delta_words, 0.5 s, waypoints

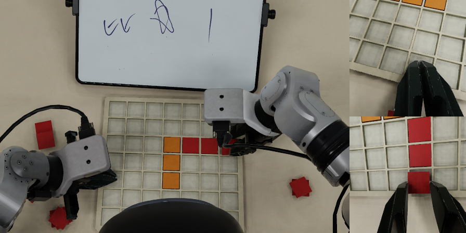R 105 841 312, -39 92 -10, 5 12 99, 24. L -83 850 260, 69 70 16, 23 1 -97, 2. Camera 864, 2 92 39, 100 -2 0

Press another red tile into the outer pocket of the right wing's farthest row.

R left 4 down 1 away 6 tipaway 0 close 12 L down 3 near 2 tipnear 1 tipleft 1 close 1
